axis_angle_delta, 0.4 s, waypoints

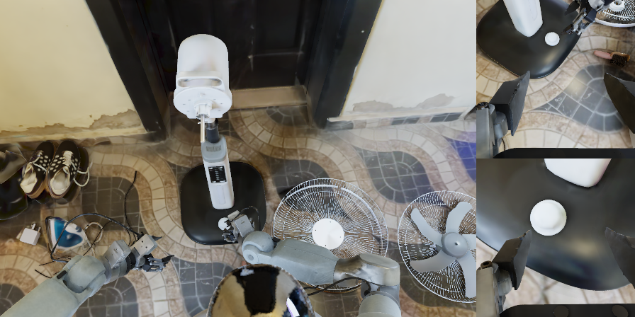R 460 39 105, 50 25 -83, 45 -90 0, 69. L 334 247 347, 37 -52 -77, -82 -58 0, 69. Camera 45 19 1564, 43 -1 -91, -7 -100 -2

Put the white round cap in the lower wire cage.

right position: 0.7 2.4 -0.9; rotation: 0.09 -0.26 0.96 3.6; gripper: 6.8
left position: 0.0 0.0 0.0; gripper: 6.9
